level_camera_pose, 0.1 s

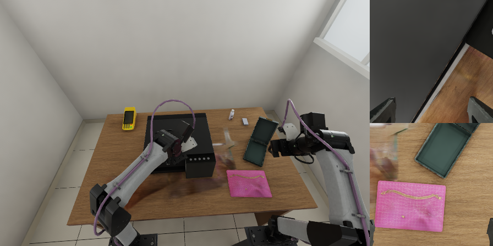R 409 596 377, -2 89 45, 100 -1 7, 90. L -51 648 398, -2 90 44, 51 39 -77, 57. Camera 898, -1 74 67, 100 1 0
R602649344498589545600499507090 L487662350498590544551539423057

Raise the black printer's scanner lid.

L495662352496589546536544417056
